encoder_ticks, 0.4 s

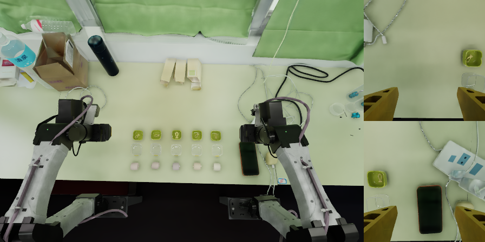R joints 5 76 61 -59 4 5, 277 -292 156, 30 -3 -95, -1 -100 3, 67. L joints 1 75 62 -59 1 1, 278 310 161, 31 0 -95, -1 -100 0, 67. Camera 70 -26 903, 32 1 -95, 1 -100 -1
2109,2910,2744,1381,2092,2108,67,2054,2901,2752,1375,2058,2060,67

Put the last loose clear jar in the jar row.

2099,2910,2756,1374,2070,2098,67,2054,2901,2752,1375,2058,2060,68
